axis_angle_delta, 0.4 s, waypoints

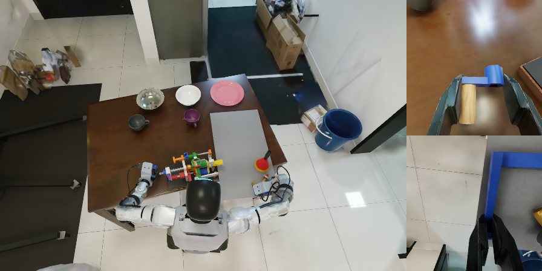R 220 -338 23, -3 10 -99, 97 23 -1, 8. L 304 286 45, 90 -10 -43, -15 -99 -7, 47. Camera -181 -16 1235, 51 3 -86, 7 -100 0

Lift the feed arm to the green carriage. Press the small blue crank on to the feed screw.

right position: 0.0 0.0 0.0; rotation: 0.69 0.22 0.69 0.1; gripper: 0.0
left position: -1.8 -0.9 3.6; rotation: 0.49 -0.35 -0.80 30.5; gripper: 3.7
